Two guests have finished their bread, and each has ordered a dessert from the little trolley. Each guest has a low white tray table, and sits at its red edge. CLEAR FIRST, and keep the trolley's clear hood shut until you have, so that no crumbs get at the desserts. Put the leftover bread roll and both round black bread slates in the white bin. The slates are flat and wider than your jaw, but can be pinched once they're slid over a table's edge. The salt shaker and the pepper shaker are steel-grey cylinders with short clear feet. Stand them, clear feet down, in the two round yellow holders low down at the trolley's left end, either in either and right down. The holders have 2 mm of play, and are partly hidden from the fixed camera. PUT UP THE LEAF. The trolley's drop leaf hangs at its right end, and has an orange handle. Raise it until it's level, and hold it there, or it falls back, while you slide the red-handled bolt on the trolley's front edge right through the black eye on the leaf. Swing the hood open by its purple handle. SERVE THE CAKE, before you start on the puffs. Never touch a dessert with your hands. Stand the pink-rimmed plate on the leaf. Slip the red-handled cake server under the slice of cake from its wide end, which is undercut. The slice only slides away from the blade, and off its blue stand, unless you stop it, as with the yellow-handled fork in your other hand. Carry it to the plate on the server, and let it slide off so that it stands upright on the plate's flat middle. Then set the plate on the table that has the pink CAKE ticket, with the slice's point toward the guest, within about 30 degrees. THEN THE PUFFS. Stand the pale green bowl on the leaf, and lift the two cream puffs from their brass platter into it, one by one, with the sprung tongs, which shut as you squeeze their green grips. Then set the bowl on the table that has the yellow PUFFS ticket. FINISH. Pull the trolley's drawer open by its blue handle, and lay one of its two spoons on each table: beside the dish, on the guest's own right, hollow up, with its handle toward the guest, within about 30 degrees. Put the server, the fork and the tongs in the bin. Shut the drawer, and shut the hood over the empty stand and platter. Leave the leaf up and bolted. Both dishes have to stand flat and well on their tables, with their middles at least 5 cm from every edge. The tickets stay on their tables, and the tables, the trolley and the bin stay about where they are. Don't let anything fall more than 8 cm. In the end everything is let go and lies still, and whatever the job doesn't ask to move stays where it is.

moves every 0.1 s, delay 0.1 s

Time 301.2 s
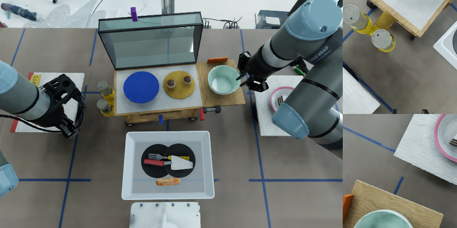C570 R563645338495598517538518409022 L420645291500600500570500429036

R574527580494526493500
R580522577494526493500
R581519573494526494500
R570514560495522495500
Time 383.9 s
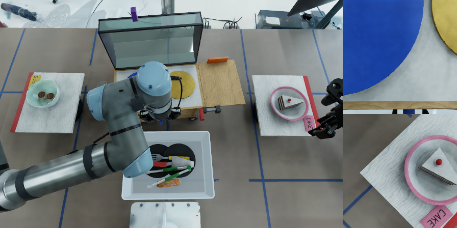C570 R620653294500600500572500569056 L489670305500600500599500510036

hold
L499500500500500500477
L500499500500500500486
L500499500500500500486
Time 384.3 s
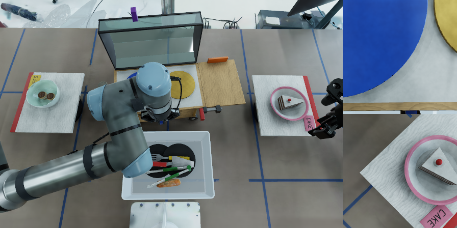C570 R620653294500600500572500569056 L489671305500600500599500510015

L500499500500500500486
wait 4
L501499494
L502499488
L502499482
L503499477
L503499475
L503499475
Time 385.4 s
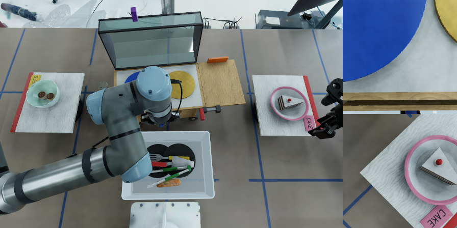C570 R620653294500600500572500569056 L489671302500600500599500510015

L503499474
L503499478
L503499478
L503499477
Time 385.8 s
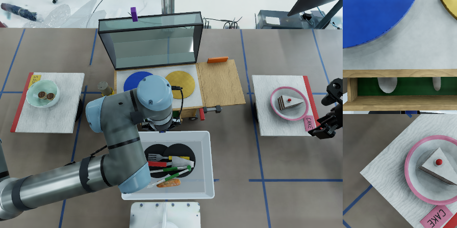C570 R620653294500600500572500569056 L489671296500600501599500510015

L503499476
L503499475
L503499474
L503499474
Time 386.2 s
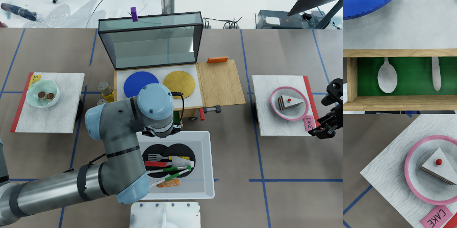C570 R620653294500600500572500569056 L490671291500600501599500510015

L503499474
L502499478
L502499478
L502499477
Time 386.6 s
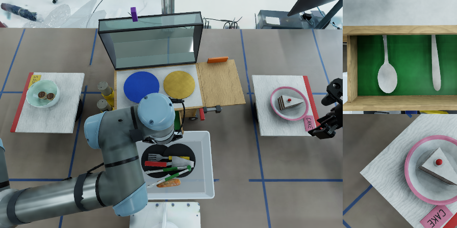C570 R620653294500600500572500569056 L491671285500600501599500510015

L502499476
L503499475
L503499475
L503499475
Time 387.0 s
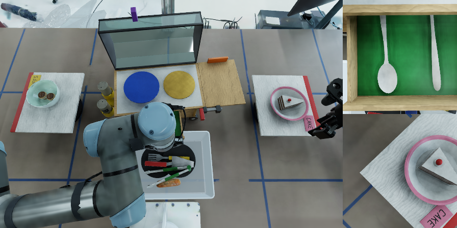C570 R620653294500600500572500569056 L491671280500600500599500510015

L503499475
L502499478
L501499484
L501499489
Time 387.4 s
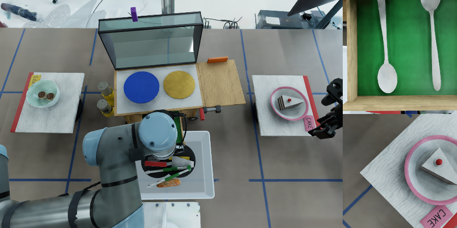C570 R620653294500600500572500569056 L492671274500600500599500510015

L500499494500500500518
L500499497500500500518
L500499498500500500518
L500499499500500500518
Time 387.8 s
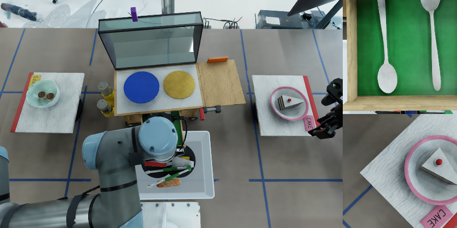C570 R620653294500600500572500569056 L492671272500600500599500510018

L500499499500500500512
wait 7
L500494501
L500488501
L500482501
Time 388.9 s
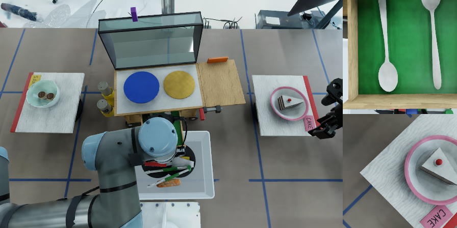C570 R620653294500600500572500569056 L492670272500600500599500510033

L501478501
L500476501
L500475501
L500474501
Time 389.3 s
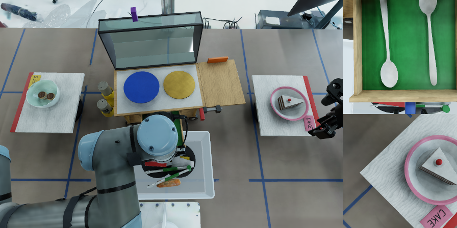C570 R620653294500600500572500569056 L492665272500600500599500510033

L500474502
L500480502
L500486502
L500492501
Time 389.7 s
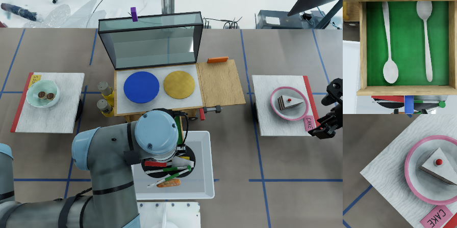C570 R620653294500600500572500569056 L492660272500600500599500510033

L500495501
L500497501
hold
hold
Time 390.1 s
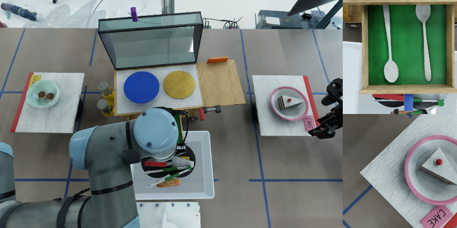C570 R620653294500600500572500569056 L492658272500600500599500510033

hold
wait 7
L490503527502497500500
L469504579505493501500
L457502606507490501500
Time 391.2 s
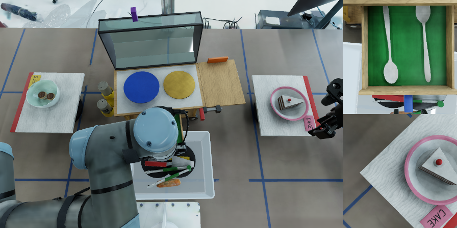C570 R620653294500600500572500569056 L491658274500600501599500511033

L461501594507492501500
L471499568505494501500
L482499539503497500500
L491499519
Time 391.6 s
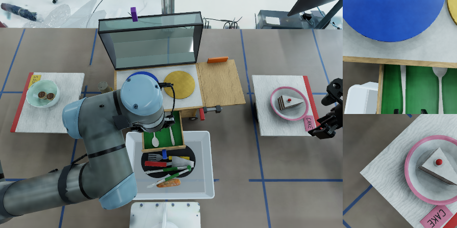C570 R620653294500600500572500569056 L483659295499600506598500517033

L496499509
L498499504
L499499502
hold
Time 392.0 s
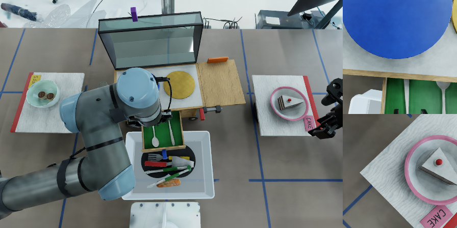C570 R620653294500600500572500569056 L481659299499600507598500518033

hold
hold
hold
L501506499500500500488
L501512499500500500488
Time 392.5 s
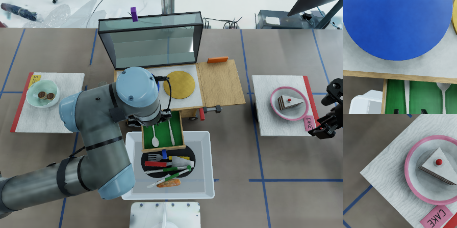C570 R620653294500600500572500569056 L481659299499600507598500518033

L501518499500500500488
L501519499
L501521499
L500522499
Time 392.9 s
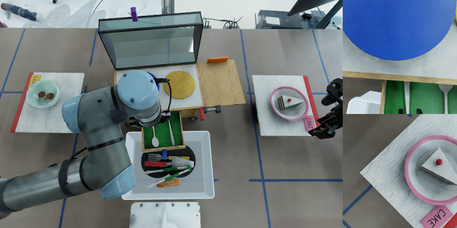C570 R620653294500600500572500569056 L481662299499600507598500518021

L500521499
L500520499
L500518499
L500517499
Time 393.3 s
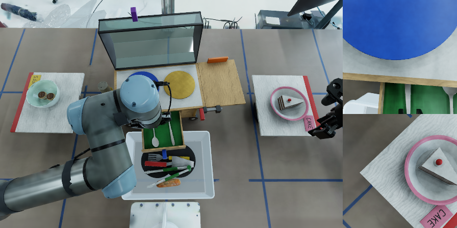C570 R620653294500600500572500569056 L481667299499600507598500518021

L500513499
L500510499
L501506499500500501480
L501504499500500501480
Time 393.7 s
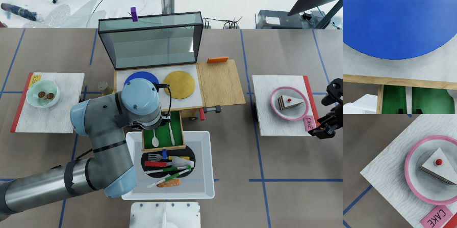C570 R620653294500600500572500569056 L481670299499600507598500518021

L501502498500500500480
L501501498
L501501499500500500492
L501500499500500500495
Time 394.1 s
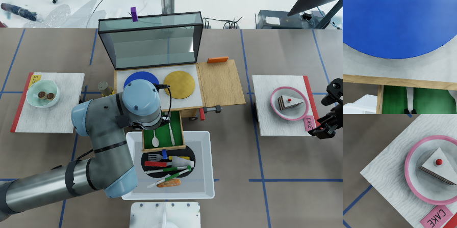C570 R620653294500600500572500569056 L481670299499600507598500518006

L501500499500500500495
L500500499500500500495
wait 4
L500494500495500499495
L500488500490500498495
L500484501486500497495
L499482503486500497495
L499483503487500498495
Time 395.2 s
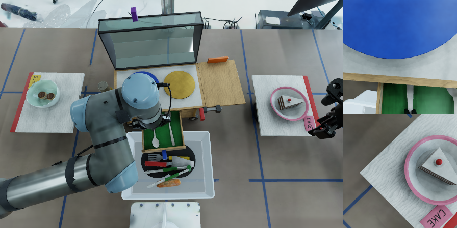C570 R620653294500600500572500569056 L481669298500600501598500518006

L499486501490500498495
L499489500493500499495
L500490495496500499495
L501491491
